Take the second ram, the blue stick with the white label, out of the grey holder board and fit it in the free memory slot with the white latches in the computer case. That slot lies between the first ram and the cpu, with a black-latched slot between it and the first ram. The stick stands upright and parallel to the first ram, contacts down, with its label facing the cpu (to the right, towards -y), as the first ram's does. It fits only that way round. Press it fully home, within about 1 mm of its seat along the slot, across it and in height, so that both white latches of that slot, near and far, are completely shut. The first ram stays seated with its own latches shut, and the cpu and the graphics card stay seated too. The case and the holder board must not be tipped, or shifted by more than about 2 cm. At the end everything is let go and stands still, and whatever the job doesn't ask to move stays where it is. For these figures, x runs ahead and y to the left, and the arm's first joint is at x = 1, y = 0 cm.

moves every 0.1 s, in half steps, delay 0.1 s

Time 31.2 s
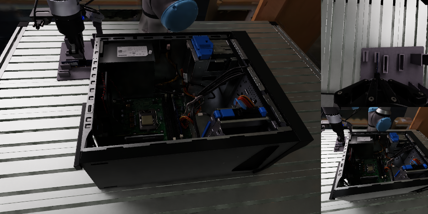C552 R442614386500600500484500599001

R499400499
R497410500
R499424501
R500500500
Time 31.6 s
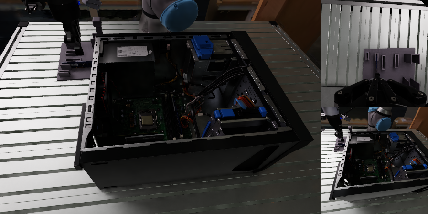C552 R442604386500600500484500599000

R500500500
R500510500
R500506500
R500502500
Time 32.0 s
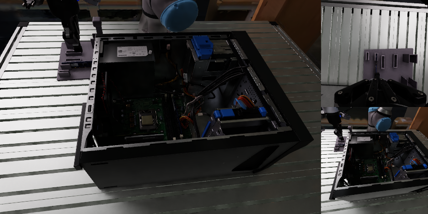C552 R441603386500600500484500599000

hold
hold
R500508500500500500516
R500514500500500500516
R500534500500500500516
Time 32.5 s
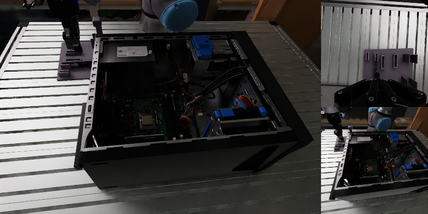C552 R441603386500600500484500599000

R501552501500500500516
R501566501
R501576501
R500566500
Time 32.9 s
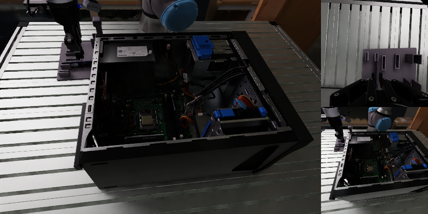C552 R441609386500600500484500599016

R500556500
R501538499
R501522499
R501512499
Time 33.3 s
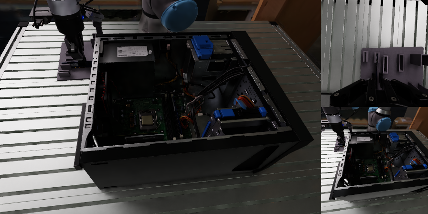C552 R441616386500600500484500599016

R500506500
hold
hold
hold
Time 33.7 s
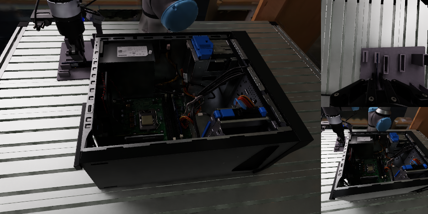C552 R441617386500600500484500599016

hold
R500500500500500500484
R500500500500500500484
R500498500500500500484
hold
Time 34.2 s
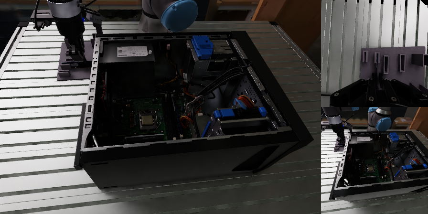C552 R441617386500600500484500599009

hold
hold
R500490500
R500482500
R500456500
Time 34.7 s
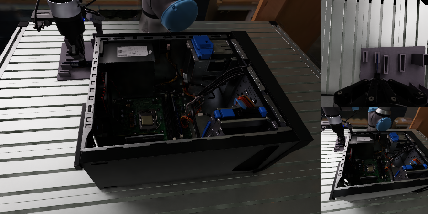C552 R442617386500600500484500599002

R499432499
R499412499
R499400499
R499412499
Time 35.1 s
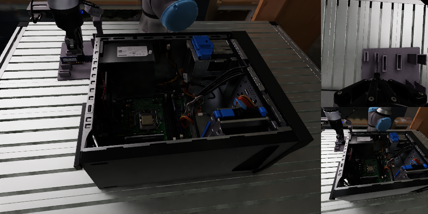C552 R442610386500600500484500599002

R499426501
R499450501
R499470501
R499482499
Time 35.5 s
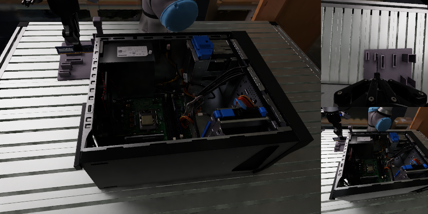C552 R442600386500600500484500599002

R499490499
R499494499
hold
hold
